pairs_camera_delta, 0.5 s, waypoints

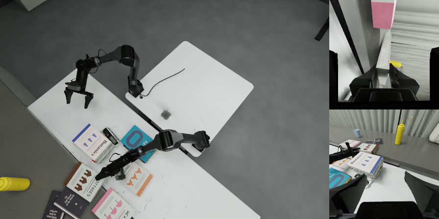R -497 -31 1028, -23 96 14, -96 -25 10, 99. L -362 375 1001, -84 54 -6, -10 -26 -96, 24. Camera 1181, 0 -39 -92

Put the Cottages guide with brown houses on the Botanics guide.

R: position x=+0 y=+0 z=+0 rotation rx=+0.0 ry=+0.1 rz=+0.0 grip=+1 | L: position x=-1 y=-11 z=-28 rotation rx=+0.7 ry=-0.8 rz=+0.3 grip=-24
